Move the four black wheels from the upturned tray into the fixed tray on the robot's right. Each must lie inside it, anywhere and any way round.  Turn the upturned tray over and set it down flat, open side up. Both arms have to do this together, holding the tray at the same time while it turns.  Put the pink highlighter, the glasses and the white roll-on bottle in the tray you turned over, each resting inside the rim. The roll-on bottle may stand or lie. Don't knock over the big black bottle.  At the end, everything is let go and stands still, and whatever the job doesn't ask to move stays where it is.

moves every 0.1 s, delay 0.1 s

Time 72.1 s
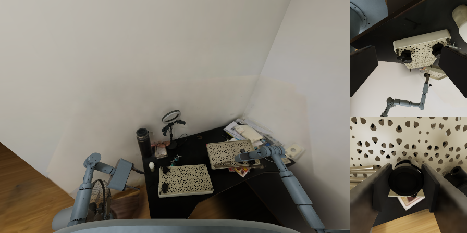C535 R623698383505589545599489510039e633645263 L444690339571571504509485598088e414654255 E500536

R500506502
hold
hold
hold
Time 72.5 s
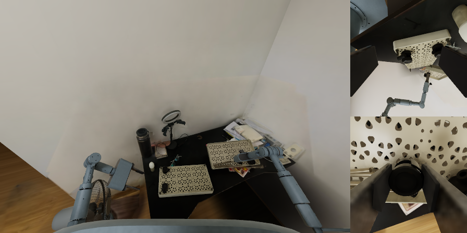C535 R623699383505589545599489510039e632645263 L444690339571571504509485598088e414654255 E500536

hold
R500500500500500500514
R500500500500500500513
R500500500500500500510
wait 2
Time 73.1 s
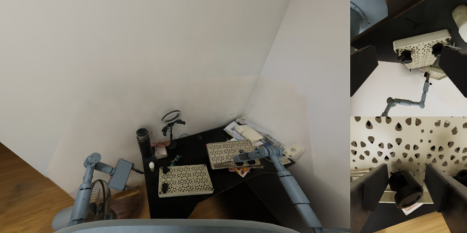C535 R623699384505589545599489510052e632645263 L444690339571571504509485598088e414654255 E500536

hold
R500493496
R500486492
R492477490500497499500
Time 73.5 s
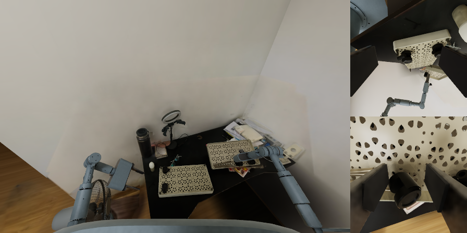C535 R622697383505589545599489511052e632645263 L444690339571571504509485598088e414654255 E500536

R484472486499495499500
R469473487497491499517
R456475487496487499517
R445483491496484499505
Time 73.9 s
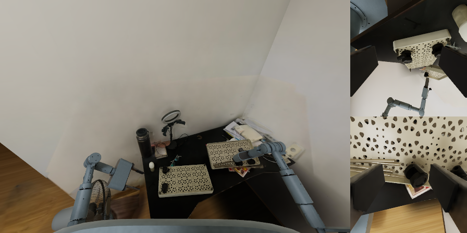C535 R610685376501591541596488524069e632645266 L444690339571571504510485598088e414654255 E500536

R436491495495482499500
R432495495496482499500
R432496496497483500500
R431498495496483500500
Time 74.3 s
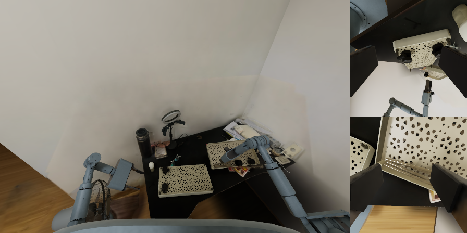C535 R585683374493593535588489547070e624644274 L444690339571571504509485598088e414654255 E500536

R430500494496483500500
R431500495497483501500
R432501494498483501500
R432502494498483501500
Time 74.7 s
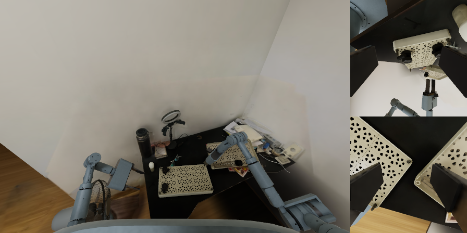C535 R552683371484595526570493571069e609643284 L444690339571571504509485598088e414654255 E500536

R431502494498483501500
R430502494498483502500
R430502493498482503500
R433502493498481503500
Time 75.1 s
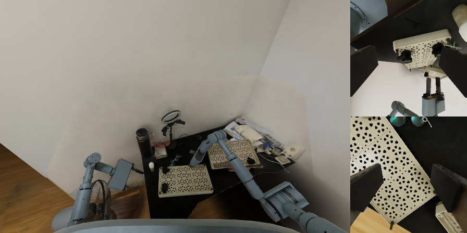C535 R522685368475595517548497587070e593640291 L444690339571571504509485598088e414654255 E500536

R433502494499481503500
R438509495500485502500
R442515495499489502500
R453519496499493501500
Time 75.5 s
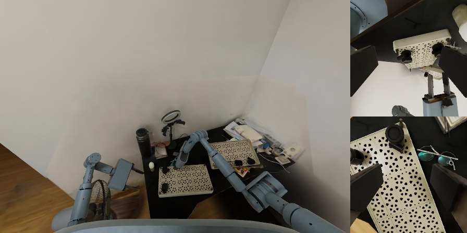C535 R495689366468594509527500596070e578635295 L444690339571571504509485598088e414654255 E500536

R464521497500496500500
R475516497
R486511499
R493505500
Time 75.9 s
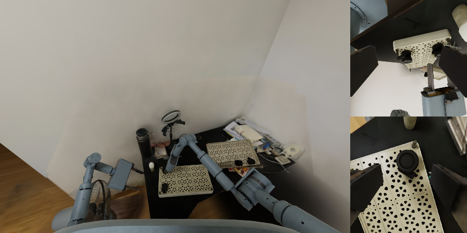C535 R484696366468594508523500597070e569632296 L444690339571571504509485598088e414654255 E500536

hold
hold
hold
R497504501
R494509501500501501500
